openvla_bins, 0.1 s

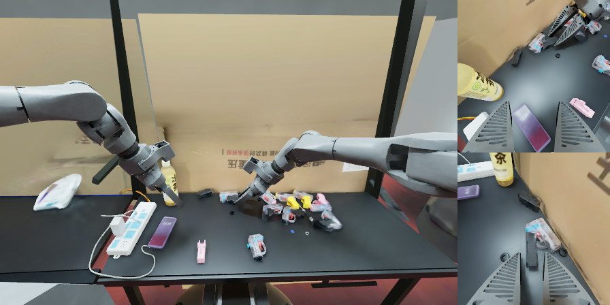R 48 206 816, -53 62 57, 38 -42 82, 43. L -197 162 661, 29 69 67, 69 33 -64, 92. Base. Camera 589, 1 -89 -46

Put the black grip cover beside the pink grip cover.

128 129 128 127 128 128 86 128 128 128 128 128 128 195 128 128 128
